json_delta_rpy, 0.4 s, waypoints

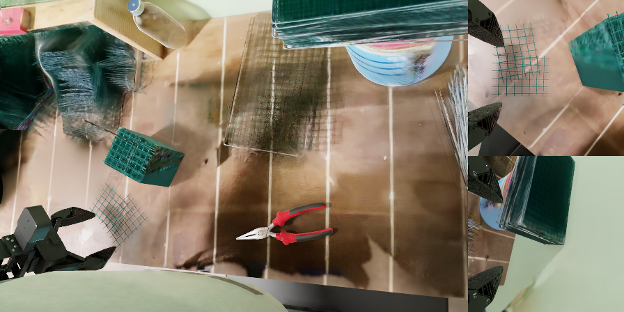R 367 -331 294, 77 23 -59, 27 -96 -2, 92. L 104 398 29, 26 -27 -93, -72 -69 0, 84. Camera 156 -210 805, 13 38 -92, 5 -93 -38

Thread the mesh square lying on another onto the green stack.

{"left": {"position": {"x": -0.9, "y": 2.2, "z": -9.8}, "rotation": {"roll": 1.7, "pitch": -0.3, "yaw": 0.7}, "grip": 0.91}}
